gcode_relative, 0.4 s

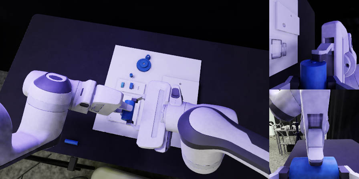R 446 -12 196, -2 95 -31, 100 2 0, 59. L 448 9 193, 2 -95 -31, 1 -31 95, 33. Camera 305 -50 807, 33 7 -94, 22 -98 0

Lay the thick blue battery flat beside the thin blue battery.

T1 G91 G1 X0.0 Y0.0 Z0.0 A0.1 B0.1 C0.0 S51.7
T2 G91 G1 X0.3 Y0.0 Z0.1 A0.0 B0.0 C0.0 S10.7
